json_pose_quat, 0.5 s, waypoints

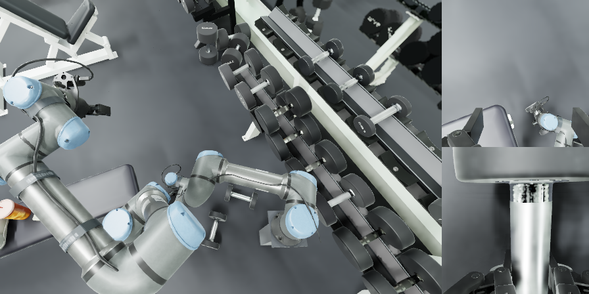R 316 252 38, 0 -1 -100, 55 -84 0, 33. L 372 418 921, 46 -1 -89, 3 -100 2, 87. Camera -123 -35 1574, 47 -1 -88, -2 -100 0
{"right": {"position": [0.316, 0.252, 0.038], "rotation": [0.002, 0.958, 0.286, -0.002], "gripper": 0.033}, "left": {"position": [0.372, 0.418, 0.921], "rotation": [0.007, 0.972, 0.018, 0.234], "gripper": 0.087}}

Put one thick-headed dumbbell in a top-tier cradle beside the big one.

{"right": {"position": [0.317, 0.254, 0.080], "rotation": [0.002, 0.958, 0.286, -0.003], "gripper": 0.000}, "left": {"gripper": 0.088}}
